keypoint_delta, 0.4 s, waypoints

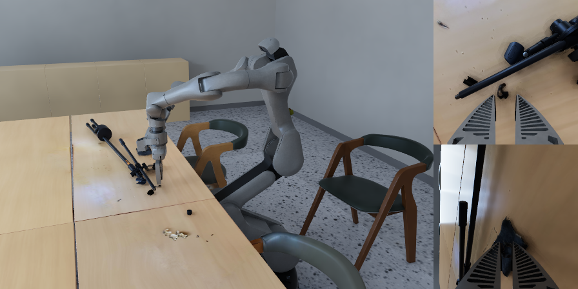R -414 793 2181, -43 71 -56, 44 70 56, 21. L -270 792 1694, 0 100 1, 0 -1 100, 41. Base. Camera 831, 0 34 94, 100 0 0

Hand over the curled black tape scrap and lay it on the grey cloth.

R500500500498496498502503503 L497501497497501502500500493 B500500500
